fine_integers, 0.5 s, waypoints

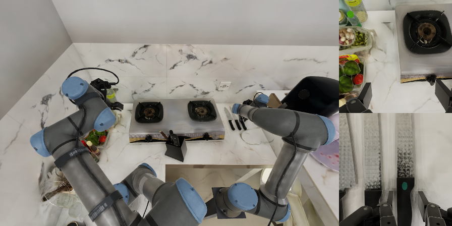R 604 -602 22, 14 0 -99, 0 -100 0, 36. L 375 357 420, 47 -3 -88, -1 -100 2, 88. Camera -127 71 992, 64 -3 -77, -2 -100 2
60444,-60213,2160,31337,10,2220,3579,37525,35651,42047,30222,-46,7560,8757

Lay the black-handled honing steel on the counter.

60250,-60148,5264,31336,135,2137,3408,37525,35651,42047,30222,-46,7560,8760
